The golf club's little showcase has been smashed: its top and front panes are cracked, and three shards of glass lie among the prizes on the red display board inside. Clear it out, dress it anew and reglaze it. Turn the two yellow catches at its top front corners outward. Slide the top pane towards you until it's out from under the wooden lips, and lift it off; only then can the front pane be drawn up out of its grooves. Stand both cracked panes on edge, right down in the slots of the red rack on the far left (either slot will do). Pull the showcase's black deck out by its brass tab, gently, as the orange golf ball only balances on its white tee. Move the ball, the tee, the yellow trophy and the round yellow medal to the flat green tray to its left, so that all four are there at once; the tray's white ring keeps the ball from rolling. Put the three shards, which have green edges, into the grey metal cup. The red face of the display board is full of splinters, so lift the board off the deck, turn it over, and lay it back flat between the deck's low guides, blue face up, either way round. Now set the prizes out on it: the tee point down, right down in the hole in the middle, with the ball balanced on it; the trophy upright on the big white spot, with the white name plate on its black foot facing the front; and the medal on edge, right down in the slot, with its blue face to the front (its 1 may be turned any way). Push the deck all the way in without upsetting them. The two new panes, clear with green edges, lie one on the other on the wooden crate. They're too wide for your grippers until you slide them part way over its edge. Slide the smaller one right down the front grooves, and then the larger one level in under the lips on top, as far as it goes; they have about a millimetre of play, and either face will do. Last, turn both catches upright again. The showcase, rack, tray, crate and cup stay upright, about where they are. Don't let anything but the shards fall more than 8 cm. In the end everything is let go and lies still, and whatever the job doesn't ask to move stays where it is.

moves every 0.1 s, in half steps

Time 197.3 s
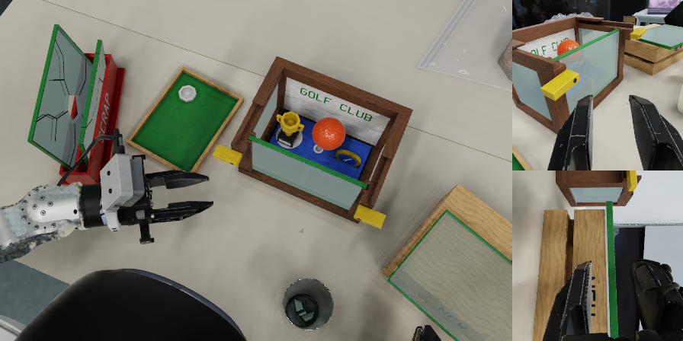C569 R550654263498500600500400500030e557612203 L488645300598509517517500401027e411619270

R499496550
R501496549
R502496530
R504496516
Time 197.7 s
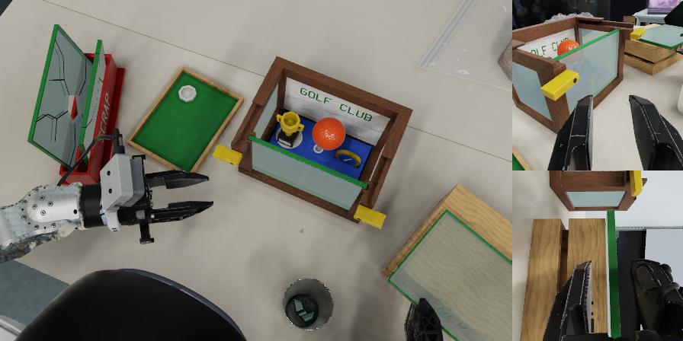C569 R550654270498500600500400500030e558613205 L488645300598509517517500401027e411619270

R503496505
R503496505
R501496506
R501496506
R500496504
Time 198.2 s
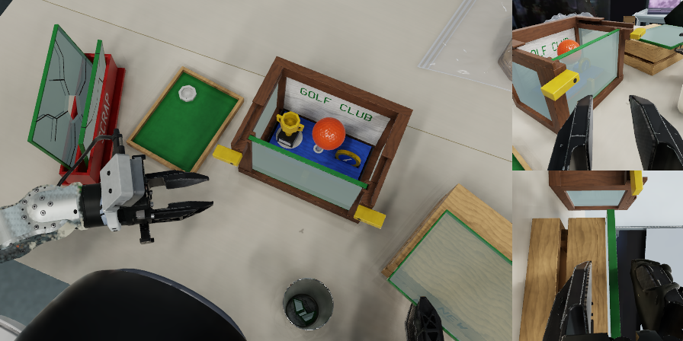C569 R550654270498500600500400500030e558614205 L488645300598509517517500401027e411619270

R502498504
hold
hold
hold
hold
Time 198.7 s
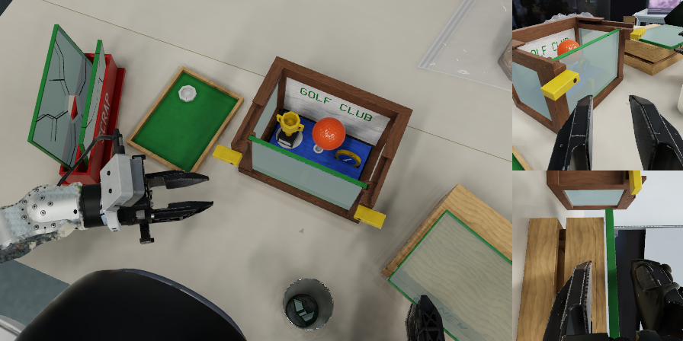C569 R550654270499499600500400499030e558614205 L488645300598509517517500401027e411619270

R500500500500500500470
R500500500500500500470
R500500500500500500484
R500498500500500500495
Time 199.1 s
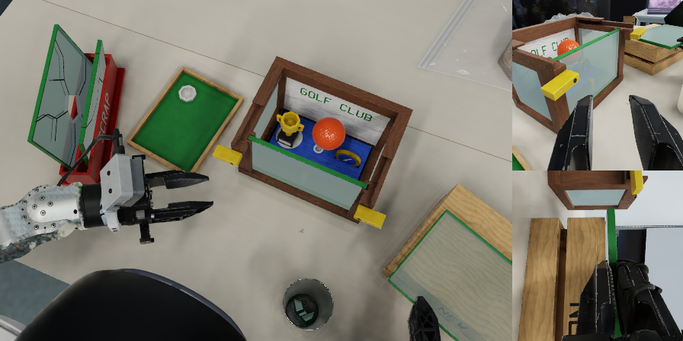C569 R550654270499500600500400500006e558613205 L488645300598509517517500401027e411619270

R500498500502500499495
R500498500502500499495
R499484498
R498470496
R494460492
R489456492
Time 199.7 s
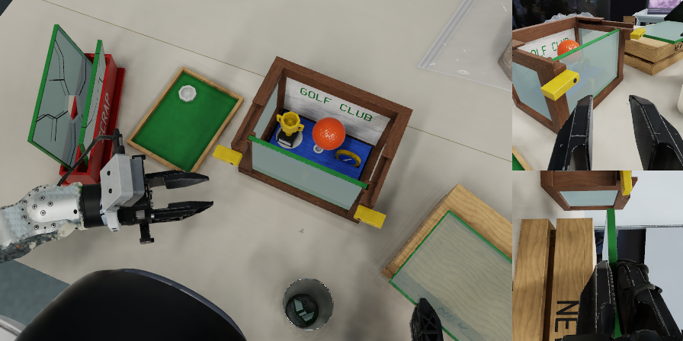C569 R549650269499501600501400501006e558609204 L488645300598509517517500401027e411619270

R483446516501494502495
R480434540500490500495
R464414569498482501495
R451404582497478499495
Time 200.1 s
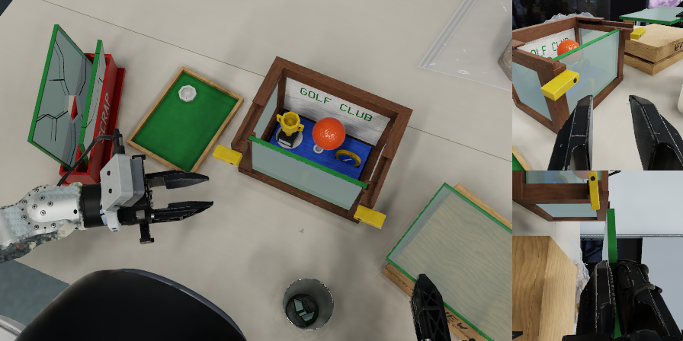C569 R546639277493504600500400504006e559603205 L488645300598509517517500401027e411619270

R415416583498476501495
R388440575496476502495
R368470558496478500495
R364482546498482496495
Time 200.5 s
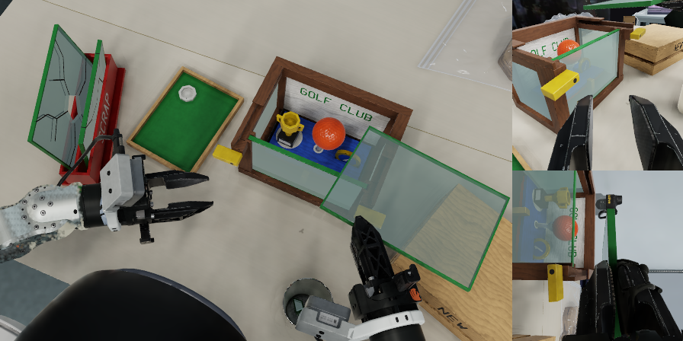C569 R525632290477509597502401510006e559609213 L488645300598509517517500401027e411619270

R370496532502486495495e479622585
R380502525503490494495e457618590
R411500520508496494495
R432494517510498493495
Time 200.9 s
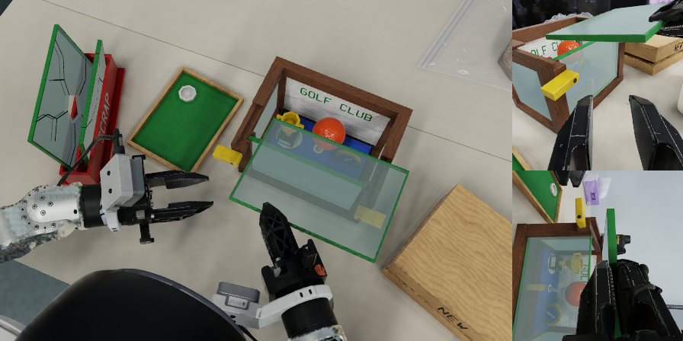C569 R503636294468513594501401514006e554627228 L488645300598509517517500401027e411619270

R455492510509498495495
R468488508508498498495
R484482504509498500495
R493478504509500500495
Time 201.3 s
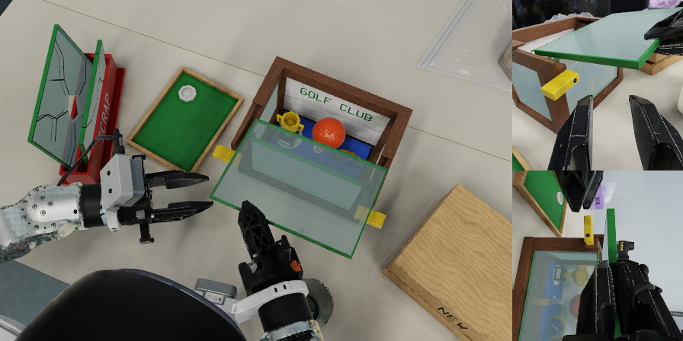C569 R499638294469515594499401515006e550631233 L488645300598509517517500401027e411619270

R496476502512498501495
R495474503512498501495e496504497
R495474503513498502495
R495472503511498503495
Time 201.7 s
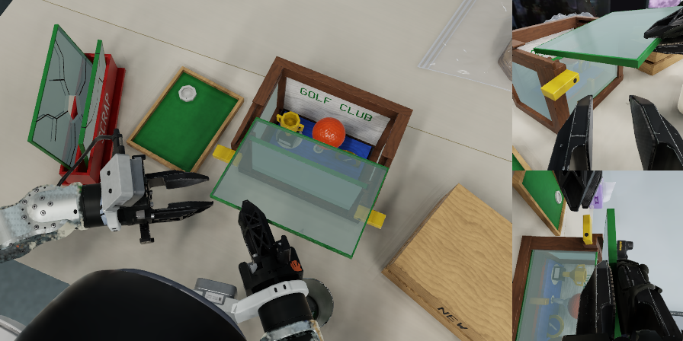C569 R499637295469513594498401514006e549632232 L488645300598509517517500401027e411619270

R496478502508500503495
R498486501
R498492501
hold
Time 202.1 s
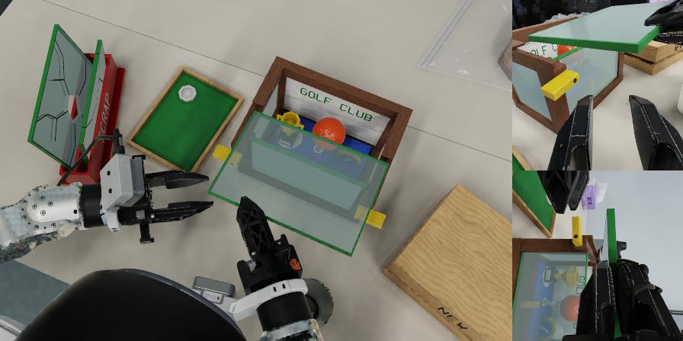C569 R498635295469510594499401511006e549632233 L488645300598509517517500401027e411619270

hold
hold
hold
R500508500502498499495
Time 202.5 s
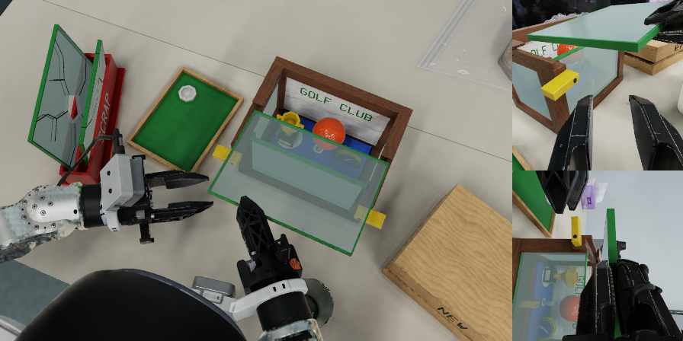C569 R498635295469510594499401510006e549632233 L488645300598509517517500401027e411619270

R500518500
R500522500
R500526500
R502520499
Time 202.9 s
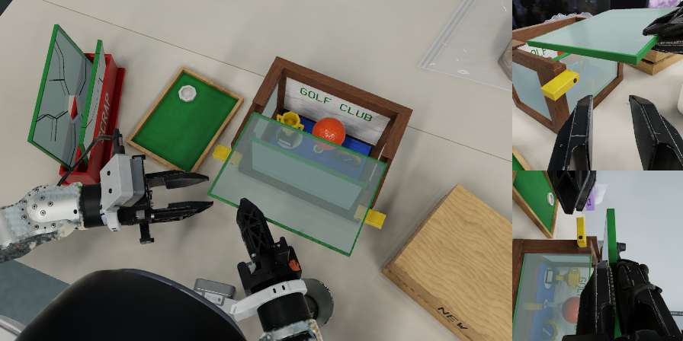C569 R498637295468509594499400509006e549633231 L488645300598509517517500401027e411619270

R502522499
R500516500
R496512502
R495508503
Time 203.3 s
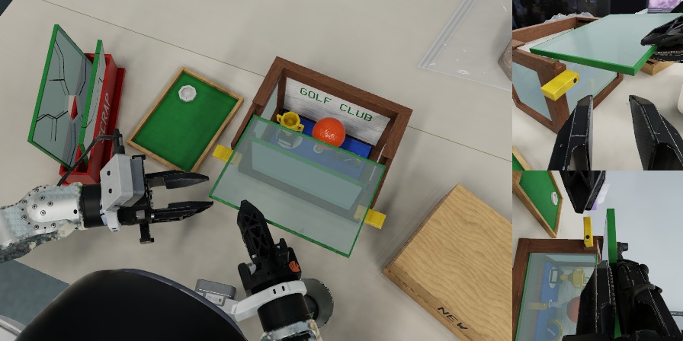C569 R498639295468509594499400509006e549633231 L488645300598509517517500401027e411619270

R495506503
R498506501498498501495
R500508500499498503495e498508483
R499506498501498506495e497510481
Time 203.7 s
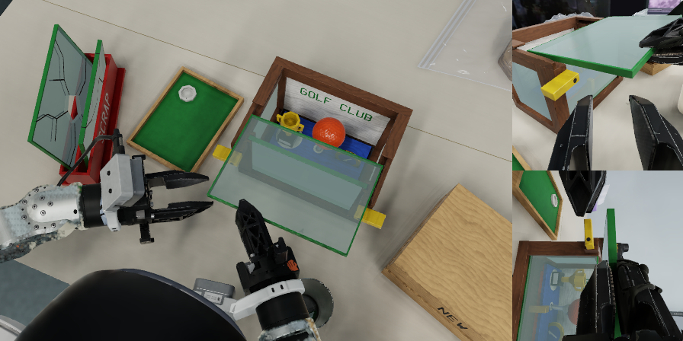C569 R498639295467509594500400509006e548634230 L488645300598509517517500401027e411619270

R500506500501500506495
R498504501503500505495
R500506500502500508495
R499510498
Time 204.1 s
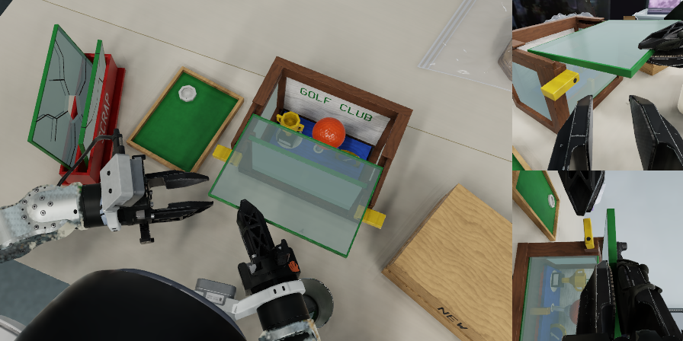C569 R498640296468505594503400507006e548635228 L488645300598509517517500401027e411619270

R499506498
R499504498
R499506498
R497506499
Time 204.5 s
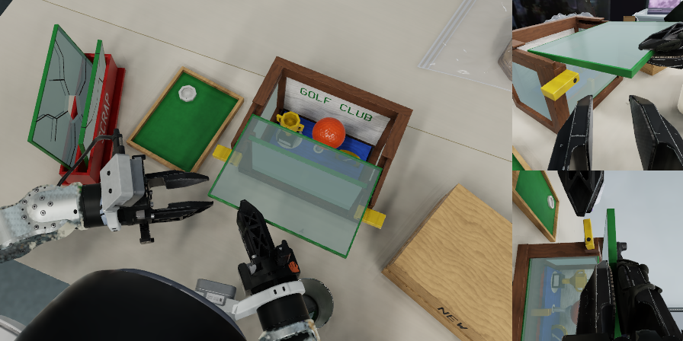C569 R498640295467505594504400507006e548635228 L488645300598509517517500401027e411619270

R499504498
hold
hold
hold
R504502507502498499495
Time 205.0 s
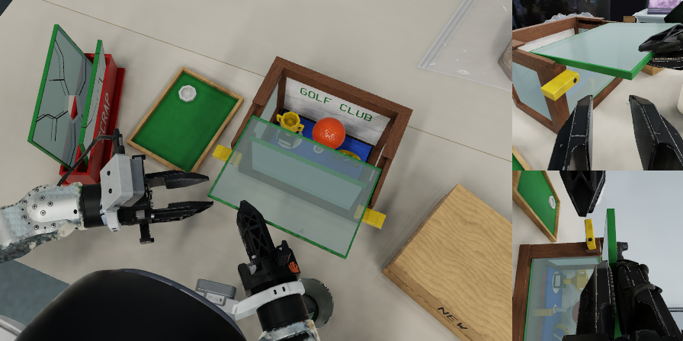C569 R498640295467505594505400507006e548635228 L488645300598509517517500401027e411619270

R507504514
R509506522503500496495
R510506524504500495495
R513506525504500495495
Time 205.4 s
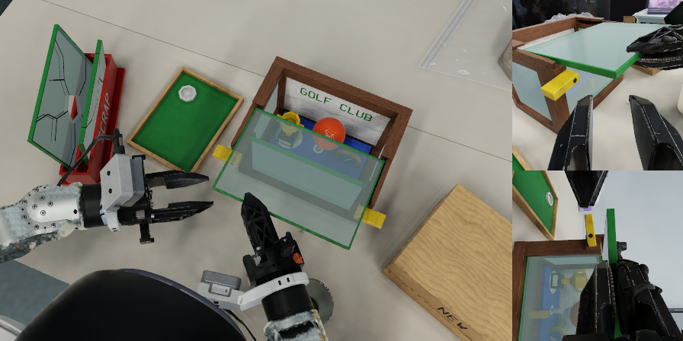C569 R499641298467503594503400505006e548635229 L488645300598509517517500401027e411619270

R514506527
R516504530503500496495
R517504532
R518504534503502496495
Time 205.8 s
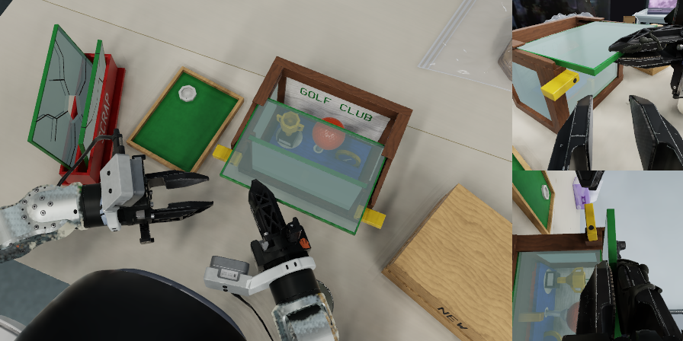C569 R501642303467502594502400503006e549634230 L488645300598509517517500401027e411619270

R519502535
R521502536
R519502533
R518502529502500499495
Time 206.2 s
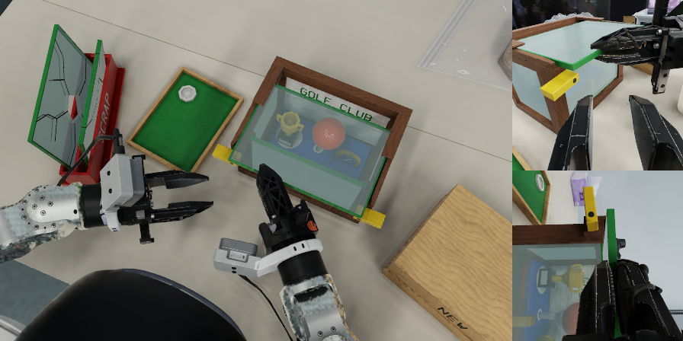C569 R504642308467501594502400502006e549633233 L488645300598509517517500401027e411619270

R515502524
R514500522
R513500520
R513500520
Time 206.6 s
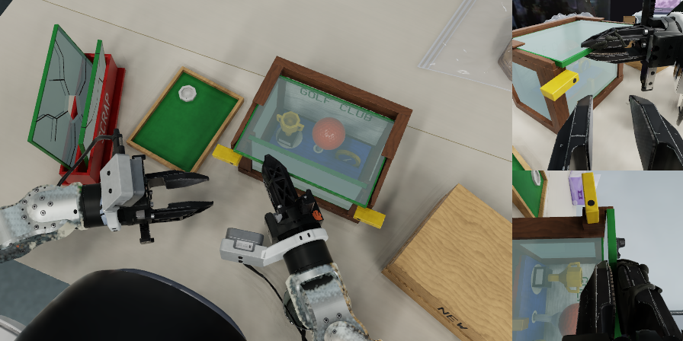C569 R505642311466500594502400501006e548632234 L488645300598509517517500401027e411619270

R513500520
R511500517
R508500511
R506500508
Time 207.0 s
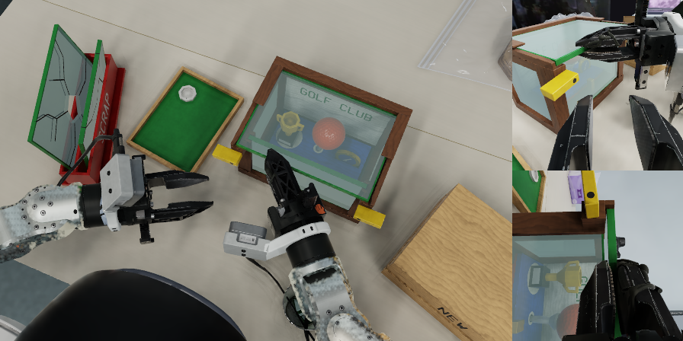C569 R506642313466500594502400500006e548632235 L488645300598509517517500401027e411619270

R505500506
R505500506
R507500505
R505500506
R505498504
R506498503
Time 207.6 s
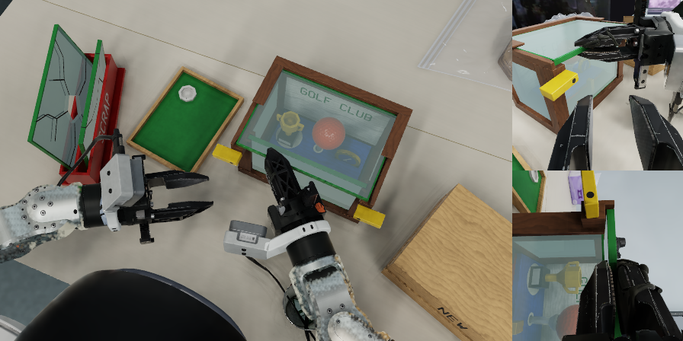C569 R506642313466500594502400501006e548632235 L488645300598509517517500401027e411619269

R504498503
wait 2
R503498501501502497514 L485506485495490494500
R503498501501502497513 L471514470488480486500
R503498501502502499509 L474522493497462499500
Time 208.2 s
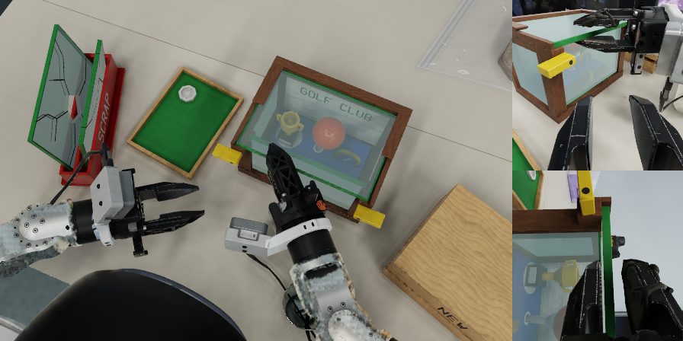C569 R506641313466500594501400500018e548631235 L485648298596508526526494404027e409619267

R499504498 L485528524508450519500
R496504484496500500500 L504520547508450520500
R493506470492500502500 L514510558504452512500
R488506459489498506500 L521502561503462501500
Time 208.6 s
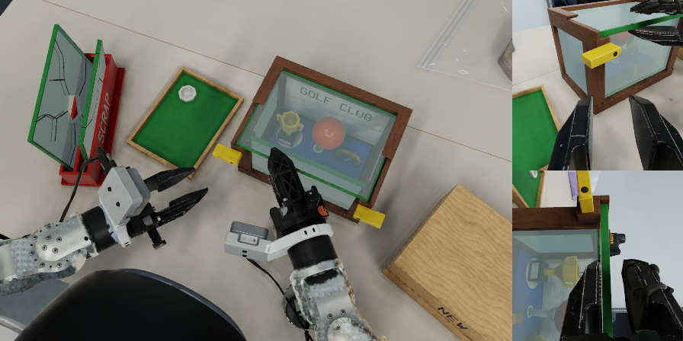C569 R506641311468502595502400502018e549631234 L485650307584512554554500416027e410623265

R484506456488498506500 L521502557503470496500
R507502465488504511500 L519504549501484497500
R526500473489512517500 L515510542501492502500
R532498479487514527500 L508500523
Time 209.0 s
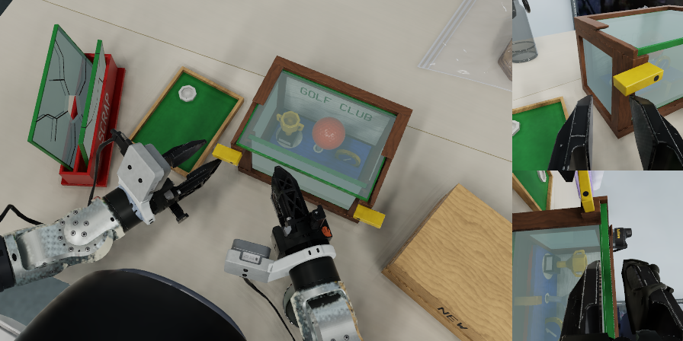C569 R508641306472505596509401508018e551632229 L488650316578510562563501422027e414628268

R526492480487514536500 L501490511
R516488478489510540500 L500480500
R513490477490510541500 L502470499
R514488475487510545500 L505468497
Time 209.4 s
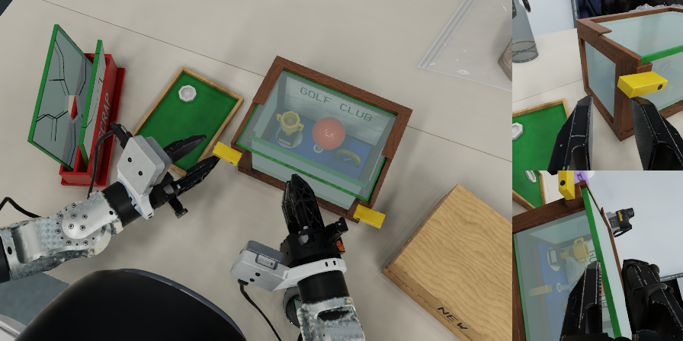C569 R512639302478506597532406513018e550633223 L488647317578512562562501422027e413626269

R514486475487510549500 L508466498
R520482465485512562500 L513470495
R522482457483514575500 L517470493
R543484439484508585500 L519476490
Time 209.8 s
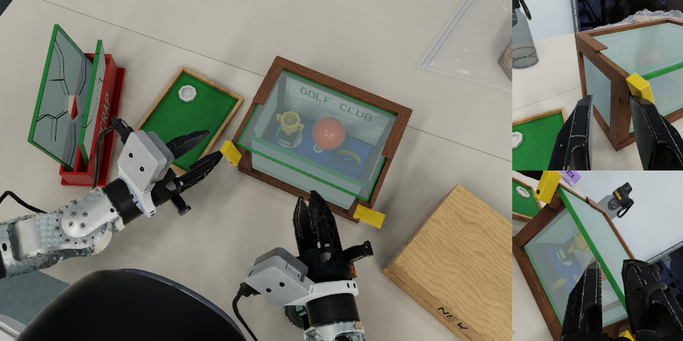C569 R517638296485508599566427516018e549635213 L490643316577511562563500422027e413625270

R559492426486500591500 L521480489e507512501
R562500442494502580500e485468393 L518488491e506514499
R555506467500506570500e475490434 L511492494
R548516488502512555500 L508492494
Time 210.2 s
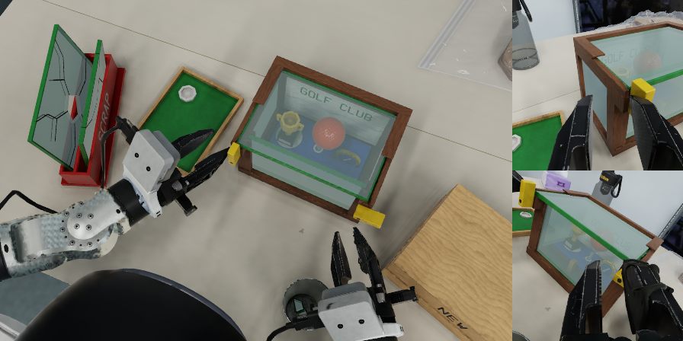C569 R528640287486507599592463515018e546632197 L491642316576512564564500423027e414626270

R544534493496514547500 L508492494
R535538498494516544500 L508492494
R532544497491516543500 L508492494
R529542496489514540500 L506492495
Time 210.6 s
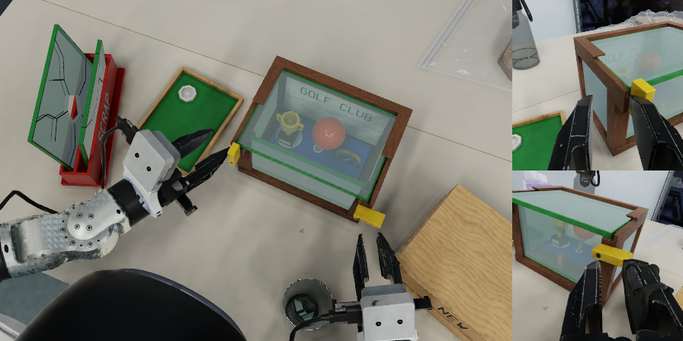C569 R535645287495506600599487506018e543634196 L491642316576512564564500424027e414626270

R527542495490514537500 L506494495
R519530506493508526500 L506494495
R513518516497504515500 L506494495
R508510520497500506500 L504494495
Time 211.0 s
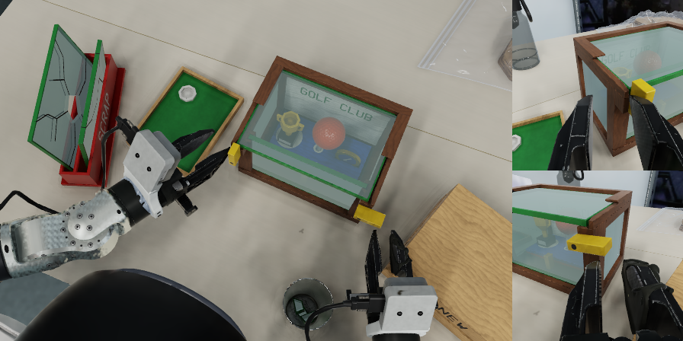C569 R540648289500507600600498500018e542636197 L491642316576512564564500423027e414626270

R508512520496500505500 L504494495
R503502510496498505500 L503496496
R498488501496498505500
R494478497
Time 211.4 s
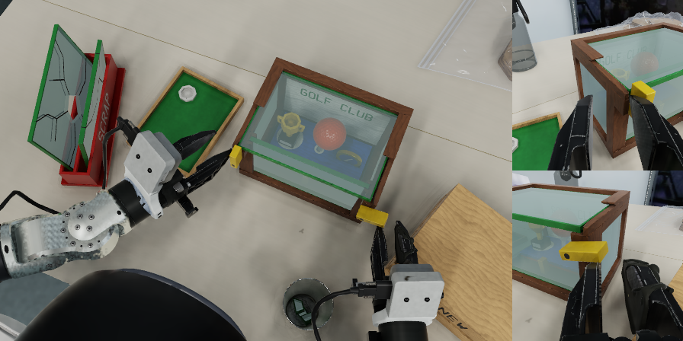C569 R541647292500509600600499500018e543636200 L492642315577511563563500422027e414626270

R490472498
R483472502
R479474502
R473482505
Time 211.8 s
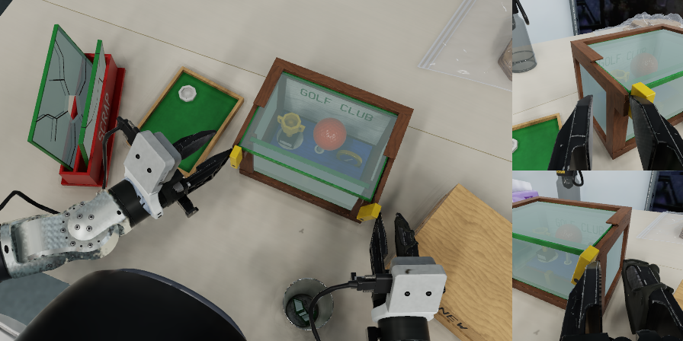C569 R539641293500509600600499500018e545635201 L492641315577511563563500422027e414626270

R470488507
R475496504
R481504499498498505500
R486508494498496505500
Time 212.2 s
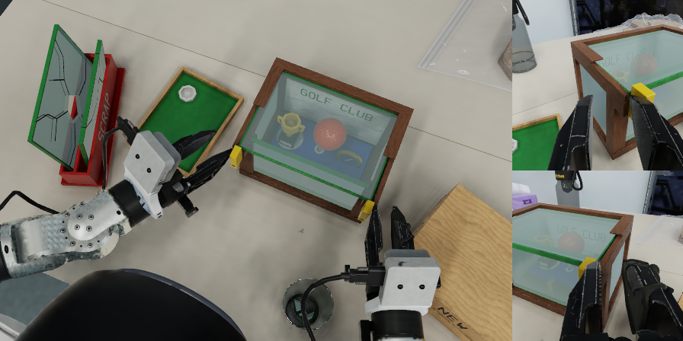C569 R538639294502508600600499498018e545636202 L492641315577511563563500422027e414626270

R487508496498496505500
R487508496497494504500
R487508496497494504500
R487508496497496504500
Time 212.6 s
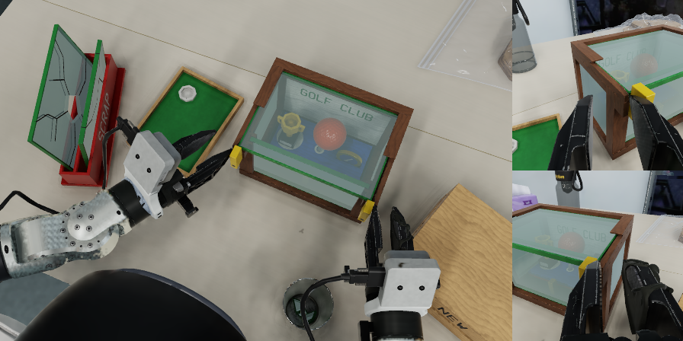C569 R538640293502508600600499498017e545636202 L492641315577511563563500422027e414626270

R487508498
R490506498
R492504497
R493502499
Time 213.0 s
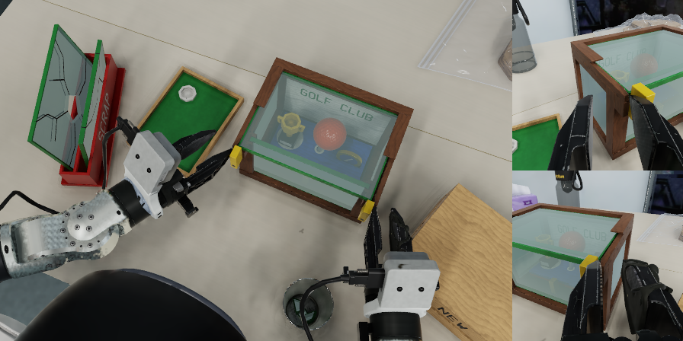C569 R538640293502508600600500498017e545636202 L492641315577511563563500422027e414626270

R493502499
R496500500
R496500500
R496500500
R496502500
R496500500
R496500500
R496500500
R496500500
R496500500
R492502489 L493500490
R489504474 L485500481
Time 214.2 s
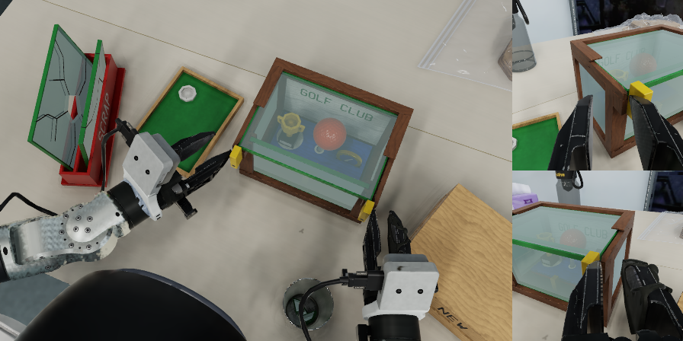C569 R537641292501510600600501499016e545635201 L491642314577511562563499422027e413625269

R487500466 L482498474
R490494469 L480494474
R533476469505506493500 L466470495
R557468466505506493500 L453450513
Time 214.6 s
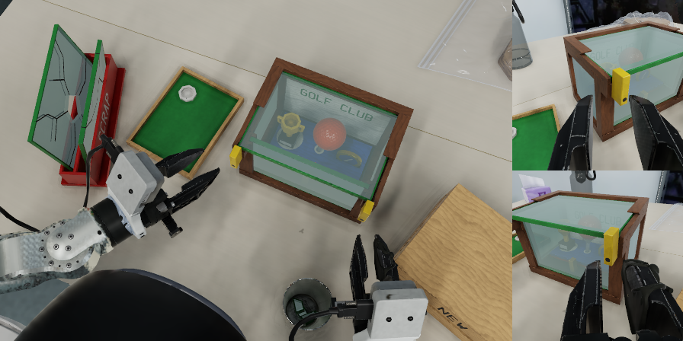C569 R534642285496512599600502504017e544632194 L487640309579512561561501421027e410619267

R573456462506508495500 L436448529
R579452461508508498500 L425458537499496494500
R567456472507508496500 L437472540503494494500
R557464484507510496500 L456476541510492493500
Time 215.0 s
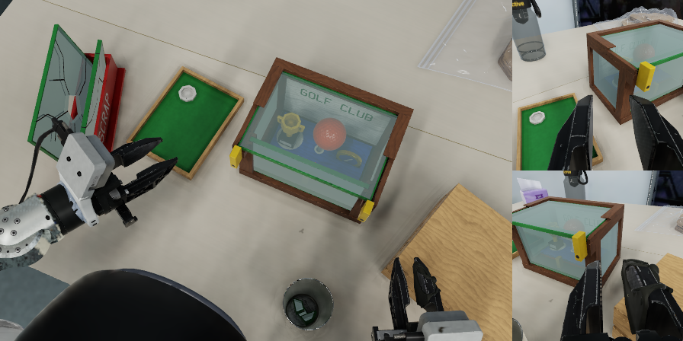C569 R543637278495512599600502504017e545623187 L476636311579514560560499420027e408603266

R540476495507510496500 L478480532511494494500
R530486498504508495500 L482502521502492499500
R522492500503508496500 L488504515500492500500e497508495
R522494500502508495500 L487506514499492503500
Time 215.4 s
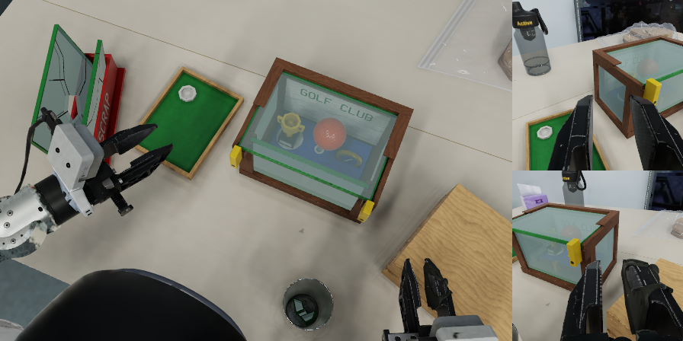C569 R544635278495510599600503504017e545621186 L475633313579509560561499421027e407604266

R522494500502510495500 L486512512498494505500
R522494500502510495500 L490508512500494504500
R516496501500506496500 L492504511
R512498501 L494506505
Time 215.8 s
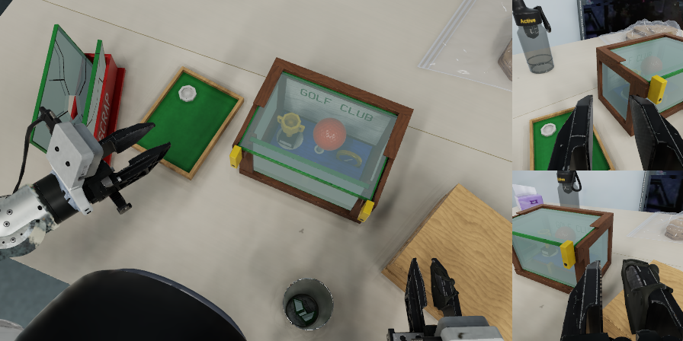C569 R546635278498510600600501502017e545621186 L474634314578510561562500421027e407604265

R507500501 L495506503
L496502502
hold
hold
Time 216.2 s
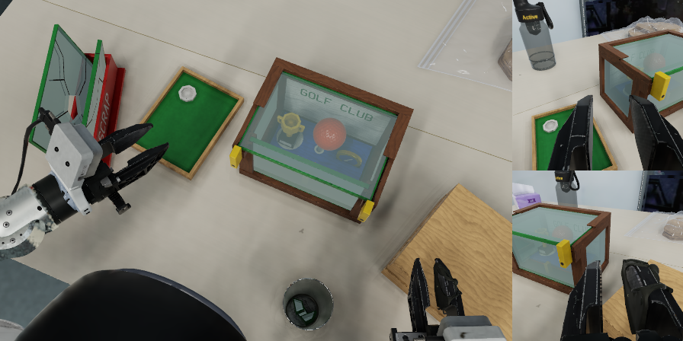C569 R547635278498510599600500502017e545621186 L474635314578511562562500422027e407604265

hold
hold
hold
hold
